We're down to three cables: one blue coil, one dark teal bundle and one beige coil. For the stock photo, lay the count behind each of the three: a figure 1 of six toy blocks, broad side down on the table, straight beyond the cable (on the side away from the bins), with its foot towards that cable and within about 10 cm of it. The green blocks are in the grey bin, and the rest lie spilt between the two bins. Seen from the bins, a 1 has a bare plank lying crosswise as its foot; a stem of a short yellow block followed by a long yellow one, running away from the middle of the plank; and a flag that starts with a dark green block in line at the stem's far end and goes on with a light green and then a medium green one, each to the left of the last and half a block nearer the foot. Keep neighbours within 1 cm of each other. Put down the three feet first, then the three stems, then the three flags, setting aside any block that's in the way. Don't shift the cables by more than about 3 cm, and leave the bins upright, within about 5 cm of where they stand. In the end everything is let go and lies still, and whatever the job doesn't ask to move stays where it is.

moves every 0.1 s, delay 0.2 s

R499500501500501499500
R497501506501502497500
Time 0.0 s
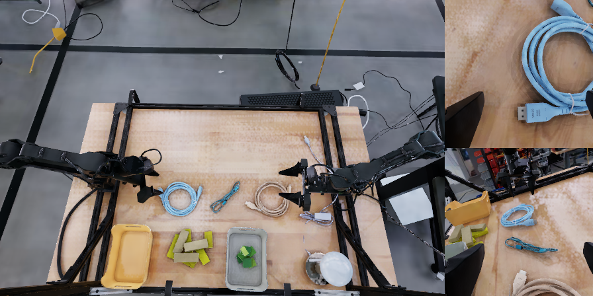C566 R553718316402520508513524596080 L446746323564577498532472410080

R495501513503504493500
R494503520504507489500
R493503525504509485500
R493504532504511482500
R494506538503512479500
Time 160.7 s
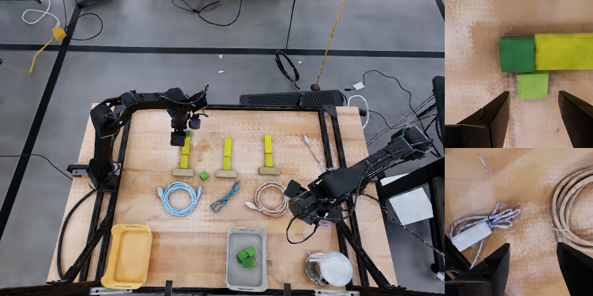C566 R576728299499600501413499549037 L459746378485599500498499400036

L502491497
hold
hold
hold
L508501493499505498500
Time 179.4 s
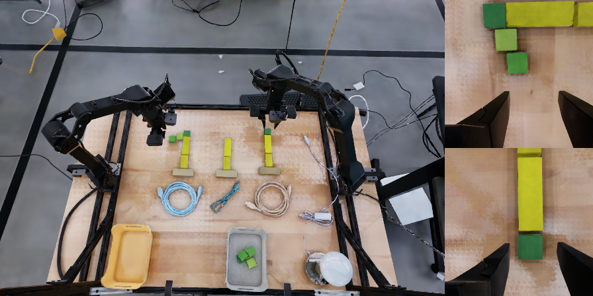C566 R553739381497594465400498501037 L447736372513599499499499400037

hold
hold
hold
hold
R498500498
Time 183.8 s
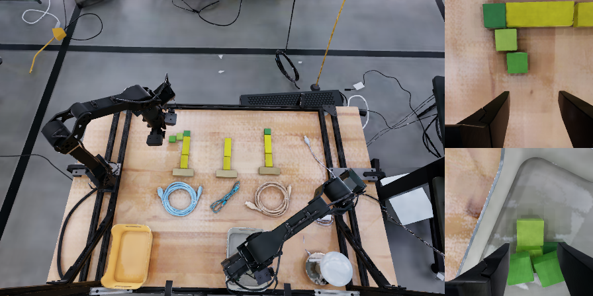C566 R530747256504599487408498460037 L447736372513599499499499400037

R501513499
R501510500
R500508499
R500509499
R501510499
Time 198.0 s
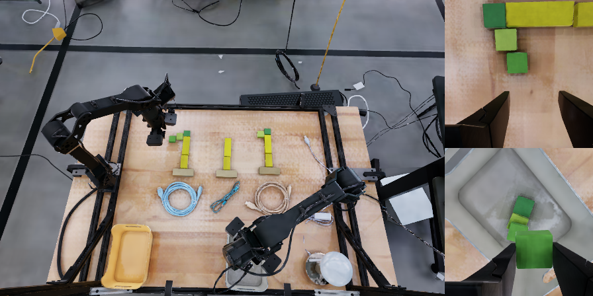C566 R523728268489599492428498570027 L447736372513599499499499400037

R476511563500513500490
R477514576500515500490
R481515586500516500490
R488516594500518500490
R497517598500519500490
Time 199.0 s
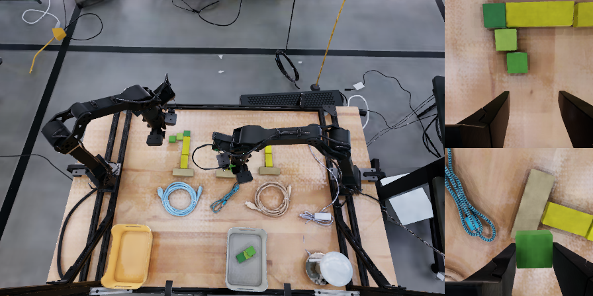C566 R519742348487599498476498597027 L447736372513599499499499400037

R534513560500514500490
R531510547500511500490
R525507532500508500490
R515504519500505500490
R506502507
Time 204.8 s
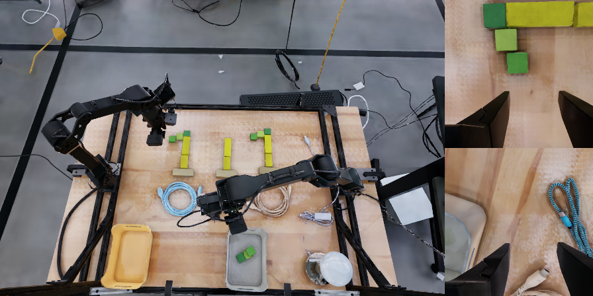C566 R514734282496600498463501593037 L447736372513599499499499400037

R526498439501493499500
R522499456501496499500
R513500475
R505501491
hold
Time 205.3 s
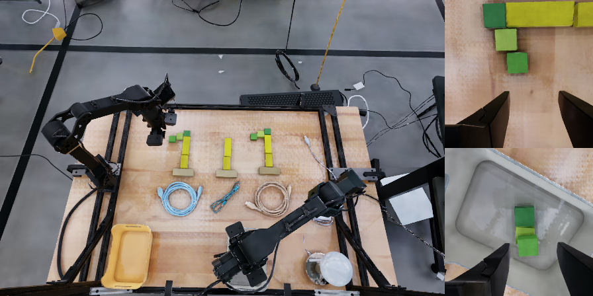C566 R523733258498600500455499590037 L447736372513599499499499400037

hold
hold
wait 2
R500506500500501499506
R499511499500504499506
R498515499500505499500
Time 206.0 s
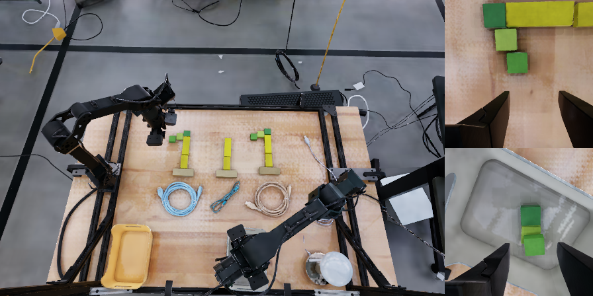C566 R523733258498600500456499590039 L447736372513599499499499400037

R498516500500506500500
R499516500500505500500
R499511500500504499500
R499510500500504499500
R499513500500505499500
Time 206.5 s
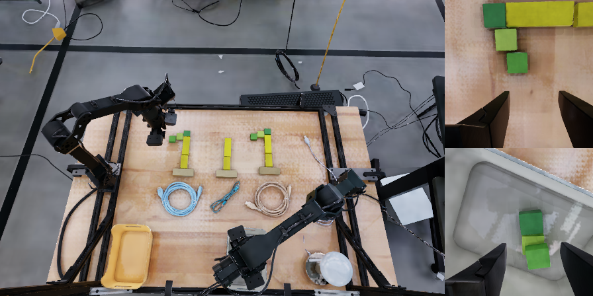C566 R523741258499600501464499593042 L447736372513599499499499400037

R499516500500506499500
R498515500500506500500
R498515500500505500500
R499511500500504499500
R500511500
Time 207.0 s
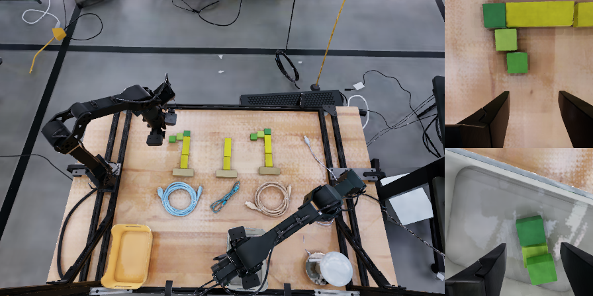C566 R522747258499600501472499596042 L447736372513599499499499400037

R499513500
R500510500
R500508500
R500509499
R500509499
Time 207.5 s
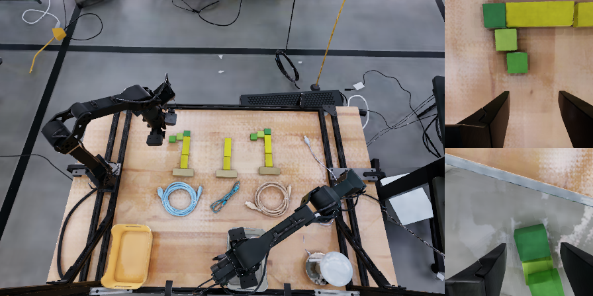C566 R522752259500600501474499597042 L447736372513599499499499400037

R500508500
R500504500500500500472
R500502500500500500472
R500500500500500500482
R500500500500500500485
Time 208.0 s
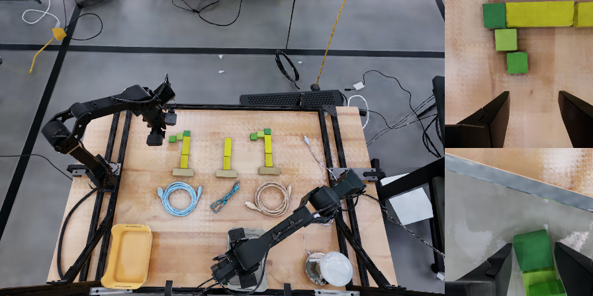C566 R522755259500600501474499597029 L447736372513599499499499400037

R500500500500500500485
R500500500500500500485
R500480500
R500460501
R501449500
R501449500499500502490
R501450499497500506490
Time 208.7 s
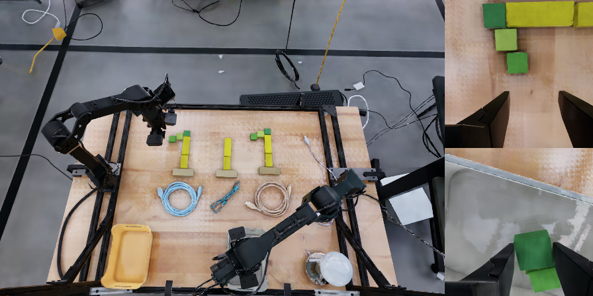C566 R522740259500600501474499597029 L447736372513599499499499400037

R499450500494500509490
R500471500496500506490
R501490499
R501501500
hold
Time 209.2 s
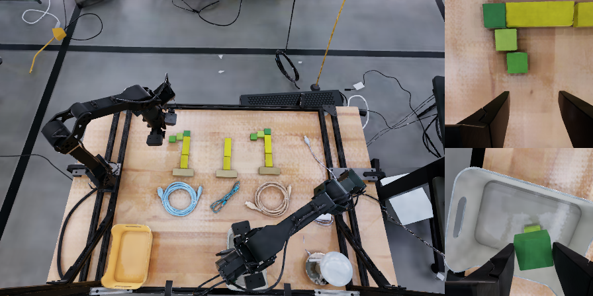C566 R522725258491600496474502596029 L447736372513599499499499400037

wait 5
R497501504500503500490
R489504517500510499490
R477508535500520499490
R467511553500530499490
R463514571500538499490
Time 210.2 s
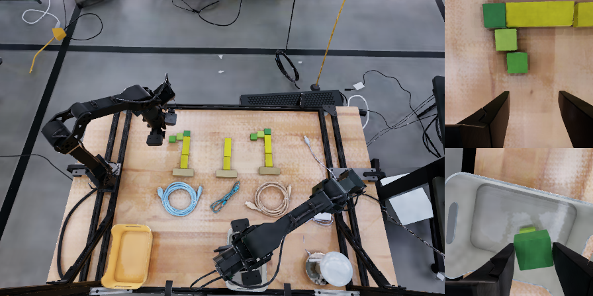C566 R516727268492600497492502600029 L447736372513599499499499400037

R464517586501544499490
R468520597501549499490
R475520605501552499490
R485521610500553499490
R495521613501553499490
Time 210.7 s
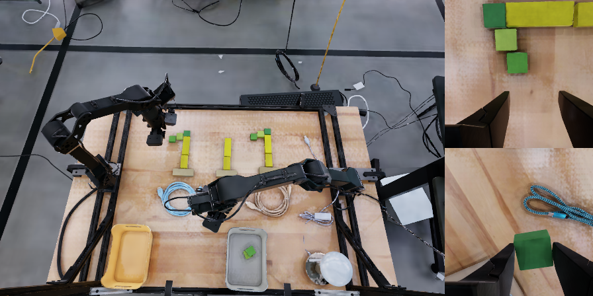C566 R502735308494600504560500580029 L447736372513599499499499400037

R505519608501551500490
R513518599501547500490
R518517586501542500490
R520514570501535500490
R518510551501526500490
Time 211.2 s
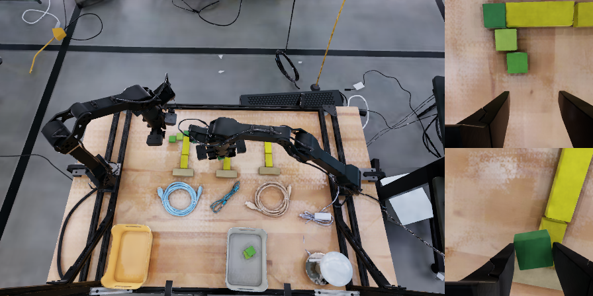C566 R506745363501600509600498501029 L447736372513599499499499400037

R512506530500515500490
R505503511500505500490
R501501502
hold
hold
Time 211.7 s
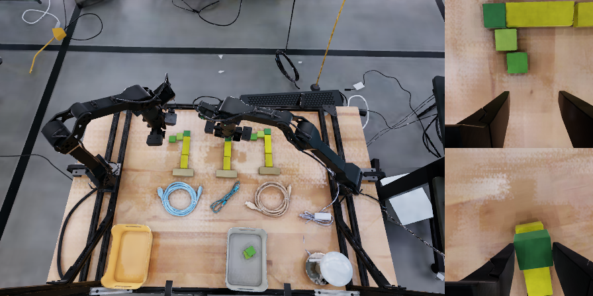C566 R510748373503599510598499482029 L447736372513599499499499400037

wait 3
R500501505
R500502512501501500490
R499502516
R499502515501500501490
R499503515
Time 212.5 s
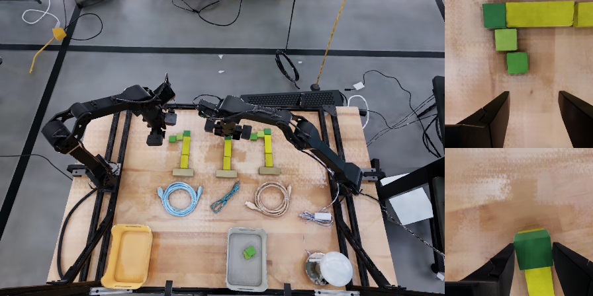C566 R510748377503599511598499481029 L447736372513599499499499400037

R499503513501500501490
R499507507
R500513501500501499490
R500516498499500498490
R499509499
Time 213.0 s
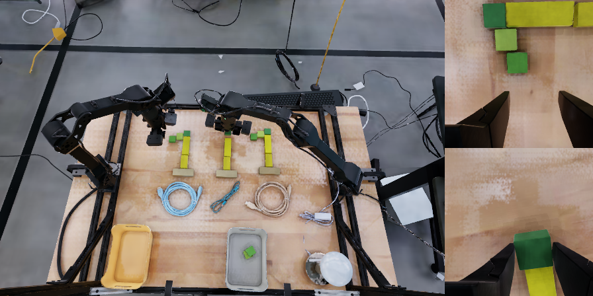C566 R510751382502599511598500482029 L447736372513599499499499400037

R500505500
R499505498
R500505499
R500503500
R500501500500500500514
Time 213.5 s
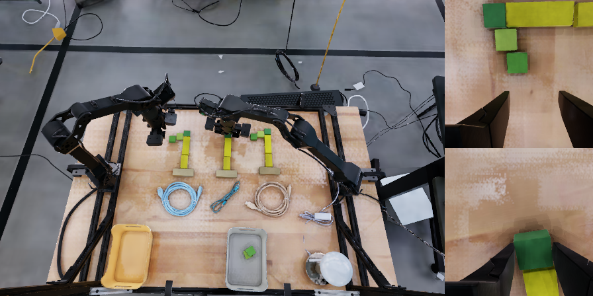C566 R510755381504599511598498482029 L447736372513599499499499400037

R500501500500500500509
R499501499500500500506
hold
hold
hold
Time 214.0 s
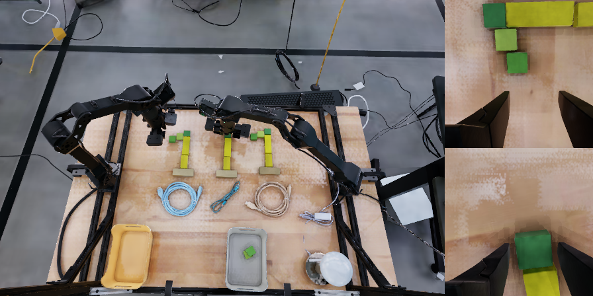C566 R510755381503599511598499482037 L447736372513599499499499400037

R500485500501500501500
R501470500501500503500
R501461494501500503500
R503462488501500502500
R502477491
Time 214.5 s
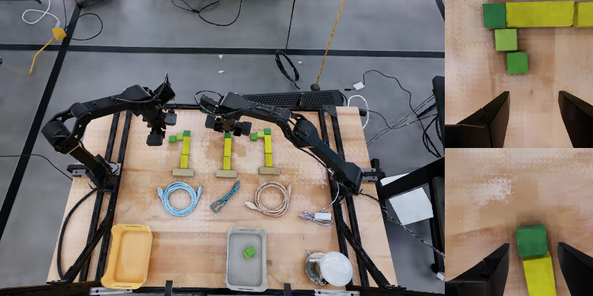C566 R510746381501599512598502482037 L447736372513599499499499400037

R500493497
hold
hold
hold
hold
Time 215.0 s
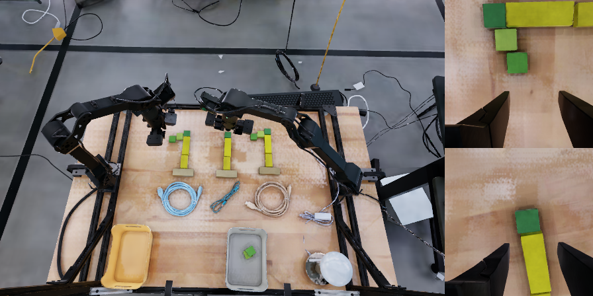C566 R511740377500599512599502483037 L447736372513599499499499400037

R499500498500499500500
R497499491500494500500
R493499480500488500500
R490498469500482499500
R489496459499477499500
R489496451499472499500
R489495443499468499500
R491495437500464500500
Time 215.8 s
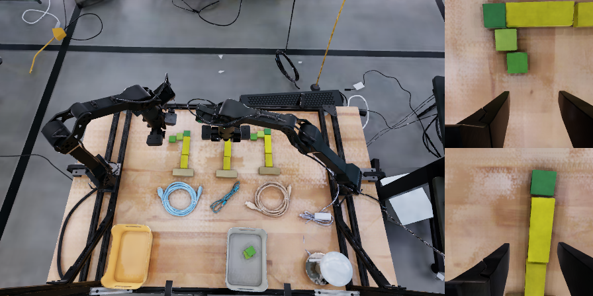C566 R505738359497599511598501520037 L447736372513599499499499400037

R495495432500461500500
R499496429500459499500
R504495425500457499500
R509495424501456500500
R514495424501455501500
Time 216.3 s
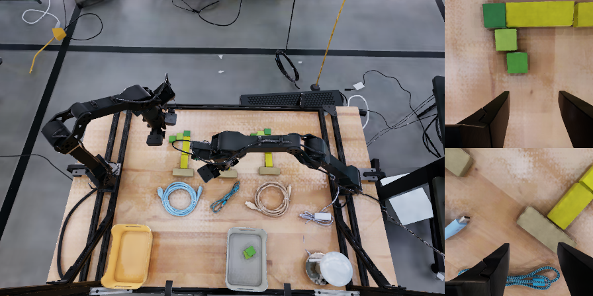C566 R504736328492599506568501574037 L447736372513599499499499400037

R519496427501456501500
R524497431501456500500
R527497435501458500500
R530497440501460501500
R531498447501463501500
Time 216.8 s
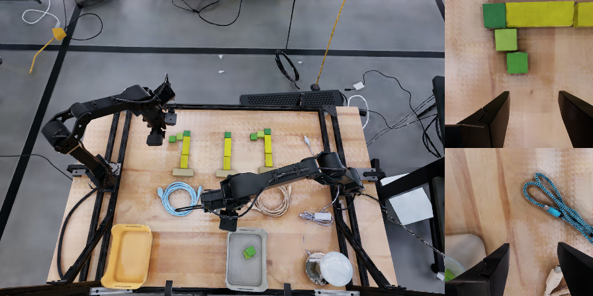C566 R513734292489599500497500600037 L447736372513599499499499400037

R531498453500465501500
R528498461500469501500
R526499467500474502500
R522500474501479501500
R517500482501485501500
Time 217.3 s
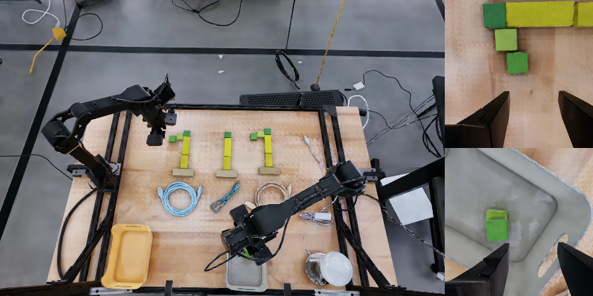C566 R528733268489599493441499580037 L447736372513599499499499400037

R510499490500491501500
R504500496500496500500
hold
hold
hold
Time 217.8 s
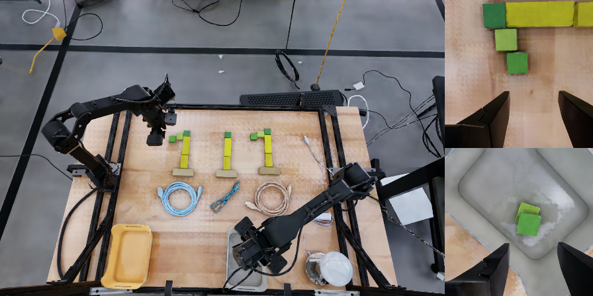C566 R531733265489599492432498573037 L447736372513599499499499400037

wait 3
R500506500500503500500
R500512499500507500500
R500515499500509500500
R500515499500509500500
R499511500500506500500
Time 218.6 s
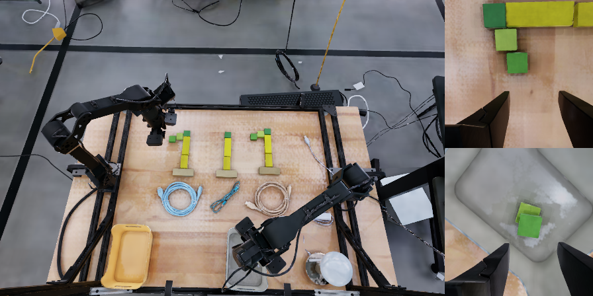C566 R532736264489599493437498578037 L447736372513599499499499400037

R499511500500505500500
R499513500500507500500
R500515499500508500500
R500516499500508500500
R500511499500506500500
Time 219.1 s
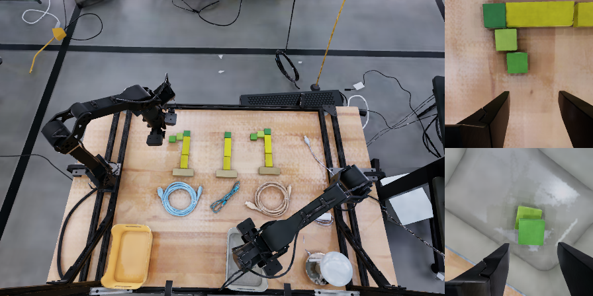C566 R531743264488599494447498585037 L447736372513599499499499400037

R499511500500503500500
R498513499
R499509499
R499508500
R498508499
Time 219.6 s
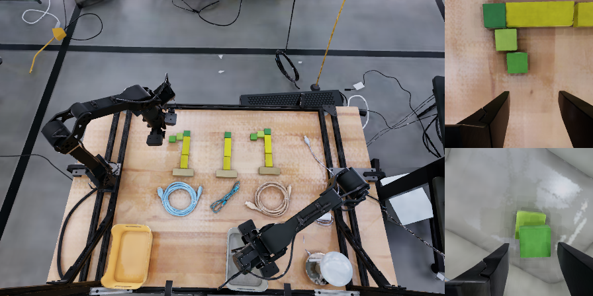C566 R531748264487599495451498587037 L447736372513599499499499400037

R498509500
R499508500
R500504499500500500477
R500502500500500499477
R499499500499500500485
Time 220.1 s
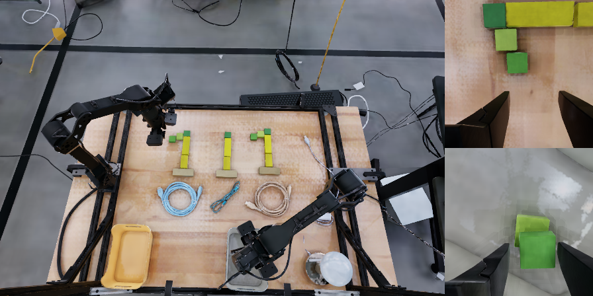C566 R531752263487599495451498587029 L447736372513599499499499400037

R499500500500500500488
R500500500500500500488
R500500500500501500488
R502483501
R504467503
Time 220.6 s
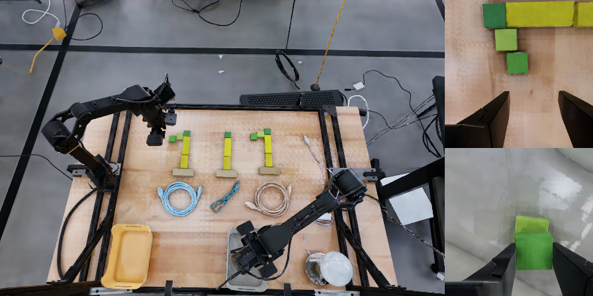C566 R531751264487599495451498587027 L447736372513599499499499400037

R505458502
R506458503
R506458502
R506458503
R504475501
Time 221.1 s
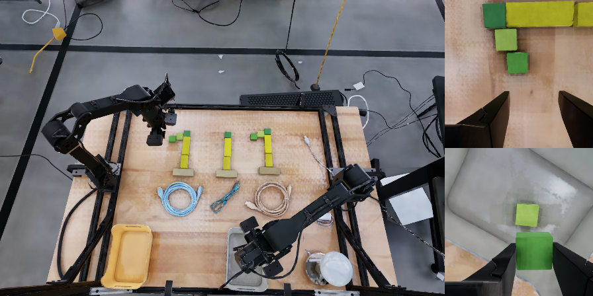C566 R533731265487599495451498587027 L447736372513599499499499400037

R502492501
hold
hold
hold
hold
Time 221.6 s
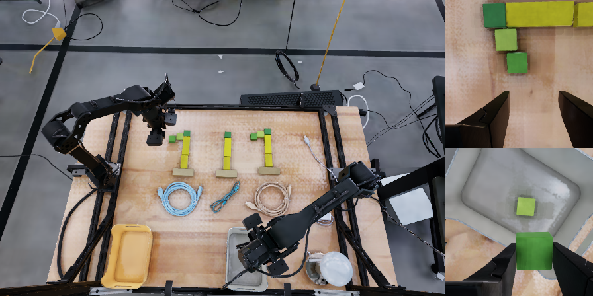C566 R534727265487599495452498588027 L447736372513599499499499400037

R496501504
R486503511500502500490
R469504523499505501490
R456506538499507501490
R447509553498509502490
R443512567498511502490
R443515582499513502490
R447516595499513503490
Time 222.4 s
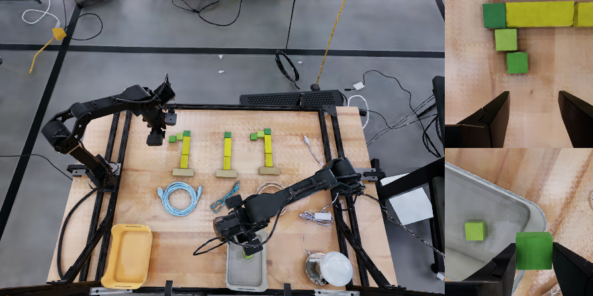C566 R512731287485599495464499593027 L447736372513599499499499400037

R455518605500513503490
R465518610500513504490
R478519610500513503490
R489519606501512503490
R498516596501510503490
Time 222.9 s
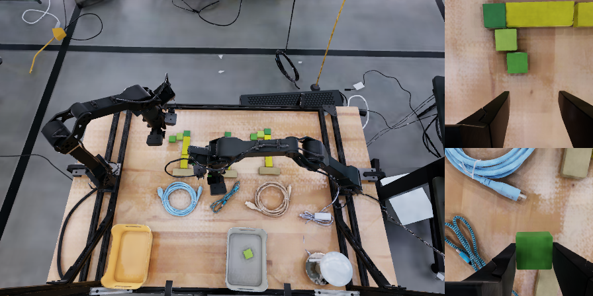C566 R493741339479598498487499599027 L447736372513599499499499400037

R503514580501508503490
R506511560501506502490
R504506535500504501490
R501502513
R499499502
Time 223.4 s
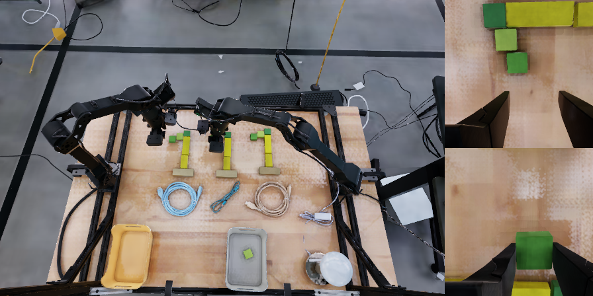C566 R495748375477597502500498600027 L447736372513599499499499400037

hold
hold
hold
hold
hold
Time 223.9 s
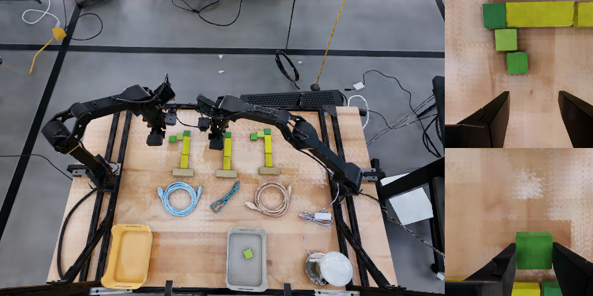C566 R495748375476597502500498600027 L447736372513599499499499400037

R500506500
R501512501
R502516501
R501515499500501501490
R500510499
R500505500
R500505501
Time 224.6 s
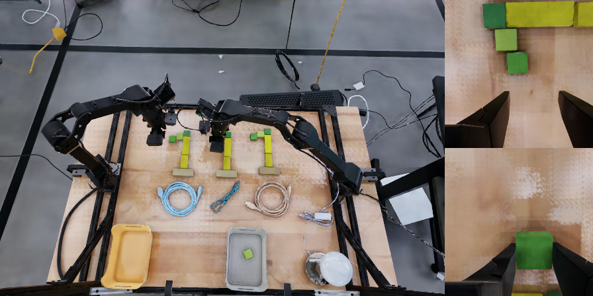C566 R495754375476597502500498600027 L447736372513599499499499400037

R500505500
R500503500
R500501500500500500514
R500500500500500500511
R501500501500500500508
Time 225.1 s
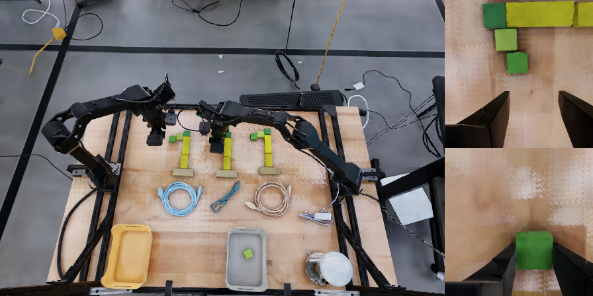C566 R495756375475597502500498600032 L447736372513599499499499400037

hold
hold
hold
R500480500
R501460499501500501500
R504448489
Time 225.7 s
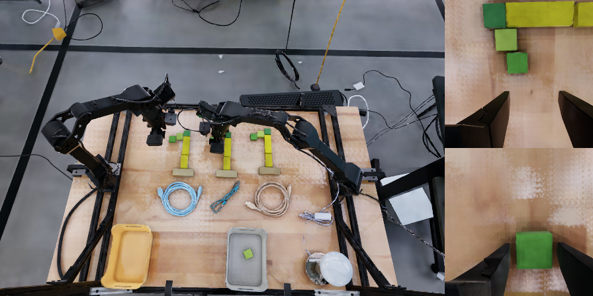C566 R495751375475597502500498600037 L447736372513599499499499400037

R508449477
R505472482
R502491494
R501501502
hold
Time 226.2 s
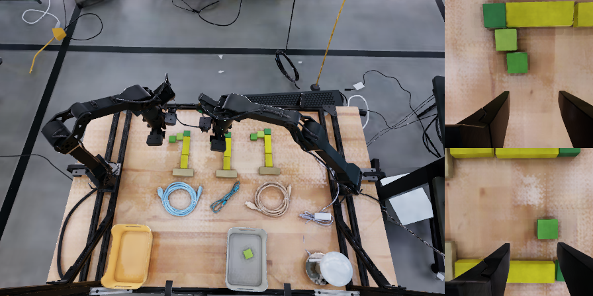C566 R497736369474597502501498600037 L447736372513599499499499400037

hold
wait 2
R499500494499499499500
R496500476499498498500
R493500451498495497500
R494500427498493496500
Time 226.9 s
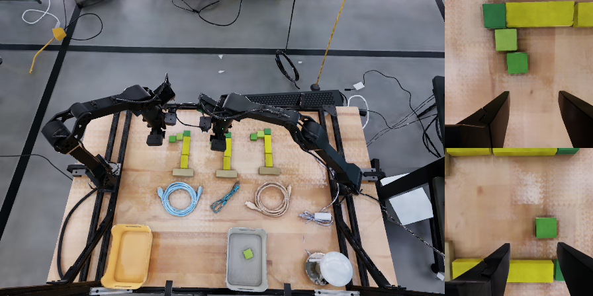C566 R497736366476597502499498600037 L447736372513599499499499400037

R499499409498491495500
R507499397499490493500
R516498390499489492500
R527498390500488492500
R537497392501488493500
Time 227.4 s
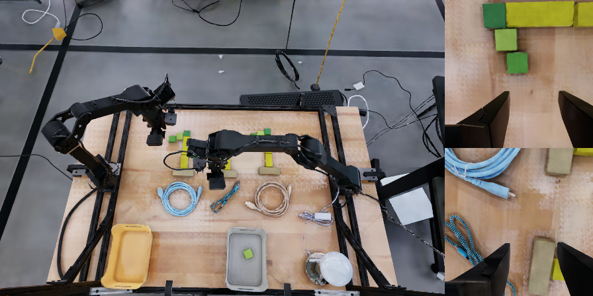C566 R497735320486599496483502599037 L447736372513599499499499400037

R546498400503488493500
R549497413503489494500
R549497428503491495500
R545497444503492496500
R536499460503494497500
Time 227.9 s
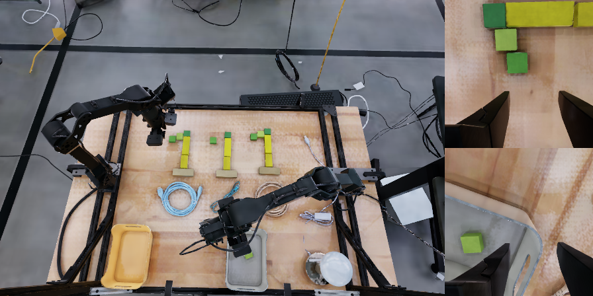C566 R520733270498600499462501593037 L447736372513599499499499400037

R522500477502497499500
R509500492
hold
hold
hold
